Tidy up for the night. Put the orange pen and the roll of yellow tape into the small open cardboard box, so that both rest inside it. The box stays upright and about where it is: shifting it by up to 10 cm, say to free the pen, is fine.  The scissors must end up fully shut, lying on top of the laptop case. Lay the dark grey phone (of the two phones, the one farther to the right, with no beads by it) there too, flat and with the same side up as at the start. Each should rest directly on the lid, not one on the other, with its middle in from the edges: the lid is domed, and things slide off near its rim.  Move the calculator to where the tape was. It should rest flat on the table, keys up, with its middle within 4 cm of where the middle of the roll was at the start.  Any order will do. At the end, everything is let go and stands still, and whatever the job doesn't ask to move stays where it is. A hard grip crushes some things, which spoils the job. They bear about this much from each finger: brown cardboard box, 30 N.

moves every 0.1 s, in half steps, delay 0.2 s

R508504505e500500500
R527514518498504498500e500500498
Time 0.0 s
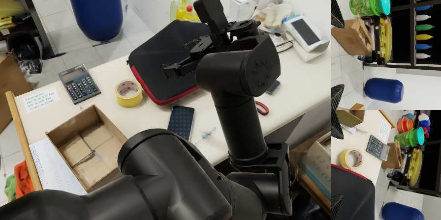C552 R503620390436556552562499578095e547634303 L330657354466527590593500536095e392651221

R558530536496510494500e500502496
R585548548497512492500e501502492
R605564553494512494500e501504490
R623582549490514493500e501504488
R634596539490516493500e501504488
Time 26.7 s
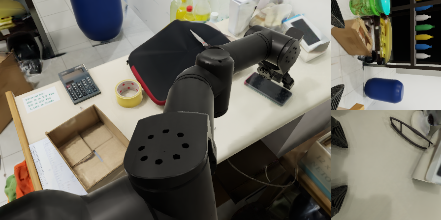C552 R608682428542581542571500429071e527597349 L330657354466527590593500536095e392651221

R473506478491500509500
R472506476491500509500
R475506482493500508500
R475508482491500507500
R469510478491500509500
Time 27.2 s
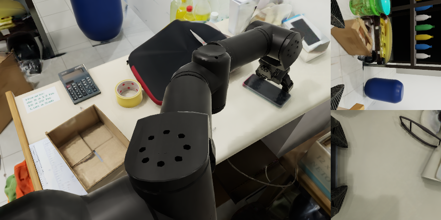C552 R605681423537585537571500429071e525595350 L330657354466527590593500536095e392651221

R468510476491500511500
R466510474489500511500
R466510474489500511500
R471510480493500510500
R471512480493500510500
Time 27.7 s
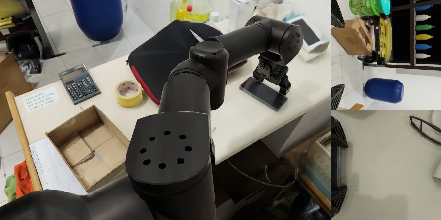C552 R600681419532589531571499429071e524593350 L330657354466527590593500536095e392651221

R466512474491500509500
R462512469489500511500
R462514471489500511500
R464514473489500513500
R467512478491500511500
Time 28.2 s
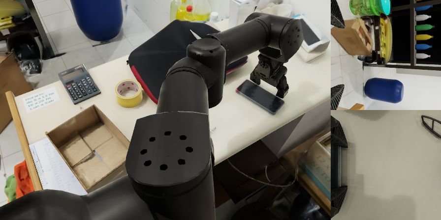C552 R596681414527593527571500429071e522592351 L330657354466527590593500536095e392651221

R475482484493500508500
R481452491496500506500
R494420504500500500524
R504402506502500498524
R502398506502500500519
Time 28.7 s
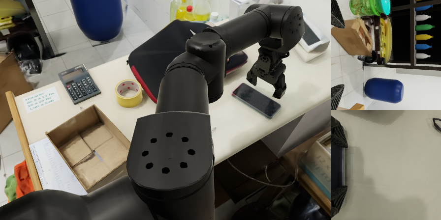C552 R591675410521595521571500429073e522588352 L330657354466527590593500536095e392651221

R502396506502500500508
R504396506
R501398508
R502438506e500450500
R502476506e496472500
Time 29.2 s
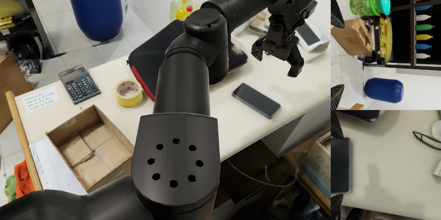C552 R591651410522595521571499429095e522577353 L330657354466527590593500536095e392651221

R489498509
R498500504
hold
hold
R504502502e496504502
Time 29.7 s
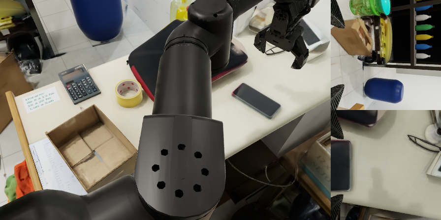C552 R591645410522595521571500429095e522572353 L330657354466527590593500536095e392651221

R512506503502500498500e500512500
R530512498504500494500e500524500
R548518497507500490500e504536500
R560522498507498488500e512546497
R572520497507496486500e521554493
R589514494509494483500e525560488
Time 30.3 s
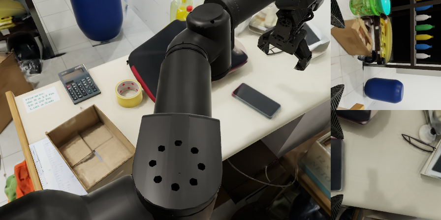C552 R596648413524593527572502430095e523577353 L330657354466527590593500536095e392651221

R597506495509492479500e527566484
R596498497510488475500e529568480
R592488500508480472500e534570474
R582480506506474470500e538568467
R570472509504468468500e543564461
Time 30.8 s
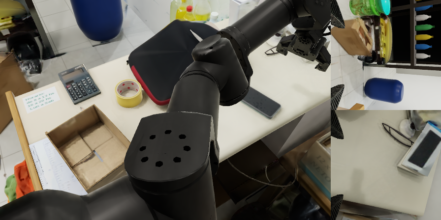C552 R615649417533585542579499438095e530591349 L330657354466527590593500536095e392651221

R549470517500460470500e547558457
R525476520494454472500e551550451
R501484520490450473500e552546447
R477500518486446477500e550540445
R455520511479442481500e550532445
